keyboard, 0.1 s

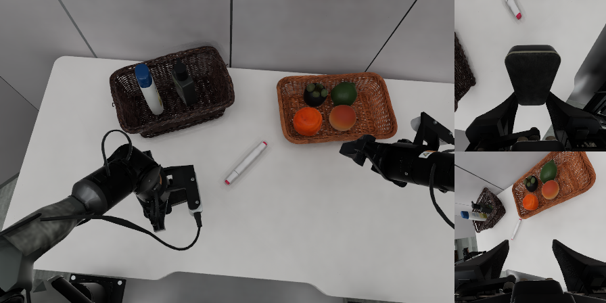R 265 628 224, -38 83 42, 84 50 -22, 83. L -148 733 168, -1 100 2, 23 2 -97, 50. Camera 855, 0 94 35, 100 0 0

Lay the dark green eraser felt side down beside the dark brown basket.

R> a16 r4 w4 k2 e2 j4 L> d10 r13 w14 i2 e3 l5 x43
